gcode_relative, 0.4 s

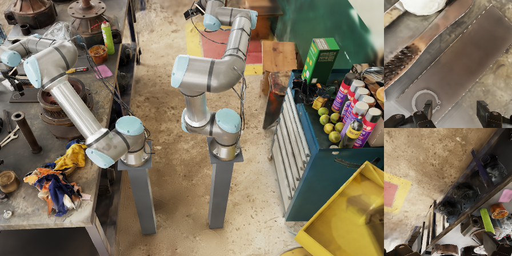R 518 -108 435, 61 33 -72, -45 89 2, 88. L 439 855 67, -6 -4 -100, -77 -64 7, 66. Camera -1021 39 1317, 67 -6 -74, -9 -100 1

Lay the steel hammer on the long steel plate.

T2 G91 G1 X-29.8 Y-36.8 Z-0.2 A1.6 B4.4 C21.2 S65.2
